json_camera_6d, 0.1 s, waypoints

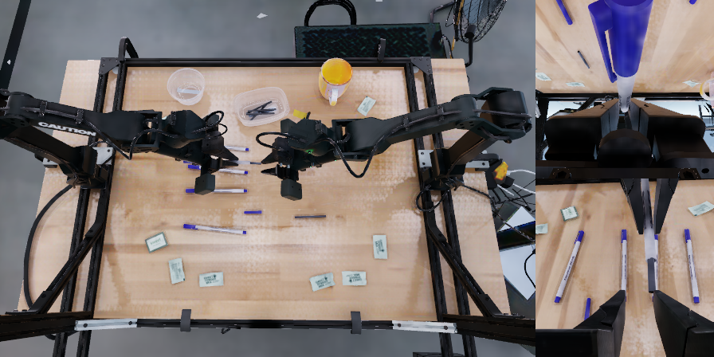R -4 -29 875, -78 19 60, 1 -95 31, 19. L -81 -40 874, 76 21 61, 1 -95 31, 8. Camera 972, -1 -31 -95
{"right": {"position": [-0.004, -0.029, 0.875], "rotation": [-0.626, -0.247, -0.740, 0.007, -0.951, 0.310], "gripper": 0.019}, "left": {"position": [-0.081, -0.040, 0.874], "rotation": [-0.645, 0.225, 0.730, 0.014, -0.952, 0.306], "gripper": 0.008}}

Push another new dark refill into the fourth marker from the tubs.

{"right": {"position": [-0.017, 0.029, 0.924], "rotation": [-0.627, -0.251, -0.737, 0.013, -0.950, 0.312], "gripper": 0.020}, "left": {"position": [-0.081, -0.038, 0.875], "rotation": [-0.646, 0.227, 0.728, 0.017, -0.950, 0.311], "gripper": 0.000}}
